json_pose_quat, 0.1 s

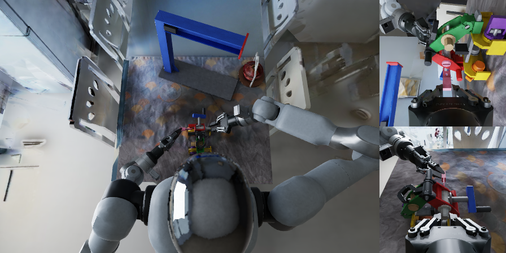R 346 -46 110, -2 69 -72, 100 2 -1, 17. L 337 86 103, 72 -69 -1, -2 -1 -100, 18. Camera -8 28 1217, 31 1 -95, 2 -100 -1
{"right": {"position": [0.346, -0.046, 0.110], "rotation": [0.271, -0.651, -0.660, -0.257], "gripper": 0.017}, "left": {"position": [0.337, 0.086, 0.103], "rotation": [0.268, -0.285, 0.650, -0.651], "gripper": 0.018}}

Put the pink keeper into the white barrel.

{"right": {"rotation": [0.271, -0.651, -0.660, -0.258], "gripper": 0.000}, "left": {"position": [0.337, 0.080, 0.101], "rotation": [0.268, -0.285, 0.644, -0.657], "gripper": 0.000}}
